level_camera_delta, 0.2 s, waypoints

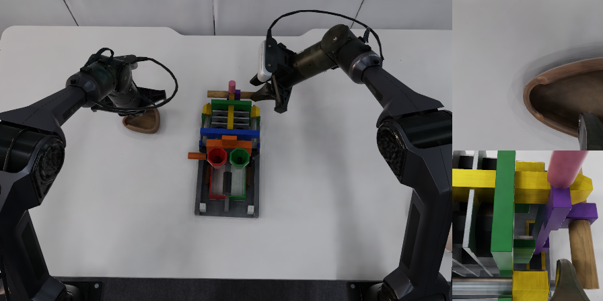R 70 724 454, -67 74 3, 5 0 100, 34. L -217 780 429, -3 98 19, 99 -1 17, 9. Camera 858, 0 92 38, 100 0 0

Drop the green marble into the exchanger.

R500500500500500500499 L542450481503511501491
